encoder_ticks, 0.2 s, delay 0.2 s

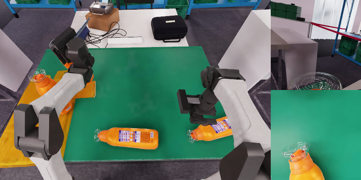R joints -5 96 88 -84 -6 -95, 291 -299 142, -3 10 -99, 100 1 -3, 74. L joints -7 113 92 30 -63 -2, 544 334 290, 55 83 7, 82 -55 17, 51. Camera 11 -16 727, 58 2 -81, 2 -100 -1
1995,3139,3050,1091,1982,966,74,1968,3334,3093,2386,1326,2027,51

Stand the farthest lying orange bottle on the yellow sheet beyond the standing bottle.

2006,3156,3031,1080,2043,855,74,2011,3418,3117,2605,1291,2279,11
